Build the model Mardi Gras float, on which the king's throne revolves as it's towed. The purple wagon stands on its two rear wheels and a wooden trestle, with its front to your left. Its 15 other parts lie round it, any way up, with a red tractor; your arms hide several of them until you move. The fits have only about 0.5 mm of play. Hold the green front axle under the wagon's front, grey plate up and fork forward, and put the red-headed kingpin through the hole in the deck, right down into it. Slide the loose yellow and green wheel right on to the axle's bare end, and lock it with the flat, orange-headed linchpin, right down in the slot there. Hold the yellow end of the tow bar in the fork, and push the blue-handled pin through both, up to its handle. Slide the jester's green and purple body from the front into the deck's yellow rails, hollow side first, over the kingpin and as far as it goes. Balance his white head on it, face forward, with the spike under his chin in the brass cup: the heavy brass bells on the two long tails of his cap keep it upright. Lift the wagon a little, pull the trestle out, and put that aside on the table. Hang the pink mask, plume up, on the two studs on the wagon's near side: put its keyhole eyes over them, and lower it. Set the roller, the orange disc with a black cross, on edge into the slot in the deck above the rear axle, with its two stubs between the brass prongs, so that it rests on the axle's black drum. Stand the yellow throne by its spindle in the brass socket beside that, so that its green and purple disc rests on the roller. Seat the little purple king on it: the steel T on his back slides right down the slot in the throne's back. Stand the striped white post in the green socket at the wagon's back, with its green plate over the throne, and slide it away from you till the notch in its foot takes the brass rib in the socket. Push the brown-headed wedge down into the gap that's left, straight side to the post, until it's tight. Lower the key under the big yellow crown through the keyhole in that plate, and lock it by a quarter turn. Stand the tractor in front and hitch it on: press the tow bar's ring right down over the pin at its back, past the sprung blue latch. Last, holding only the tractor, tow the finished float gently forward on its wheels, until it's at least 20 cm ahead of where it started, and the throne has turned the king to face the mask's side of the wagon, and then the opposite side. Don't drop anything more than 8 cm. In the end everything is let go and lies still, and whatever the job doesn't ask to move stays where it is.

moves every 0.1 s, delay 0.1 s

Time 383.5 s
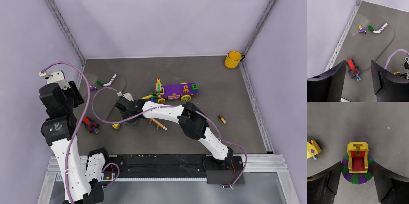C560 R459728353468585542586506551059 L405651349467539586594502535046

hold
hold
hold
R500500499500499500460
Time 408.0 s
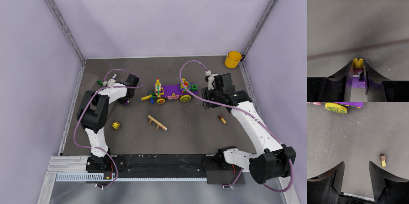C560 R563698359485582555597501525047 L436731386441572536552499586018

L491506498500498506490
L492505498500498506490
L491506497499498506490
L491506496499498506490
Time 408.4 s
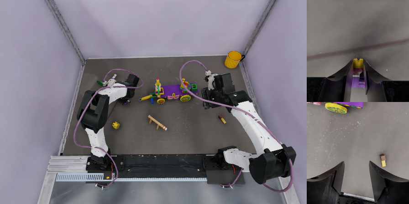C560 R563698359485582555597501525047 L436731388441571538551498586018

L492506496499498505490
L494504496499499504490
L497502497
L498501498
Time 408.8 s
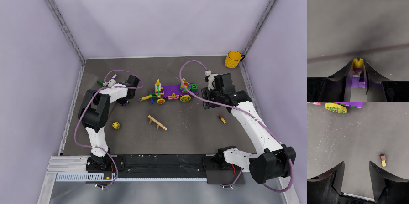C560 R563698359485582555597501525047 L434733387437569536550500586018

hold
hold
hold
hold
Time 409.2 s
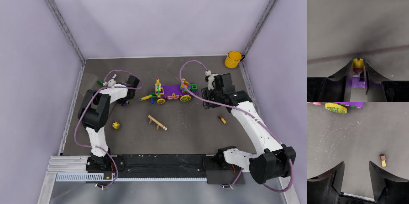C560 R563698359485582555597501525047 L433733387436568536550501587018

hold
R503500499500502500500 L501500500499500499516
R507499499501504500500 L501500499499500499516
R513499498501506500500 L501500500499500499515
R517497497502508500500
R523494496504510500500
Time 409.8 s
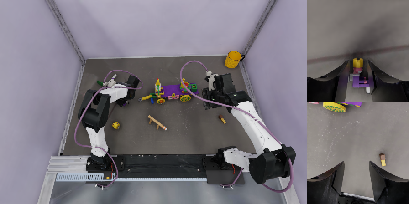C560 R563699359486583554597501524047 L433733387436568536550501587033

R526491495505512501500
R534490494507515500500 L502499500
R540489494508518500500 L501499499
R551487492509523500500 L503497497
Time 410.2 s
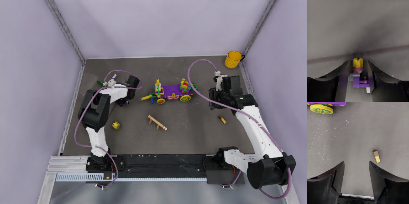C560 R572697357493580559599501512047 L433733387436568536550501587033

R559484491511526499500 L505495496499500500500
R558483492511526499500 L507492494
R552485492510523498500 L510489494
R540487494508517498500 L512486494
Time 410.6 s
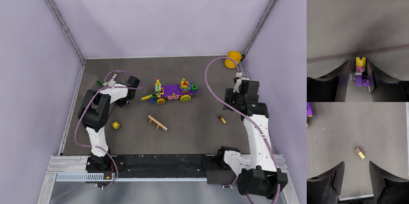C560 R588694355508576565599500487047 L433733385436568534550503587033

R532490496507514499500 L513483494501499499500
R523492497505510499500 L514479492500499499500
R518493498505508499500 L516476491499500498500
R510494499504504499500 L514475491496500495500
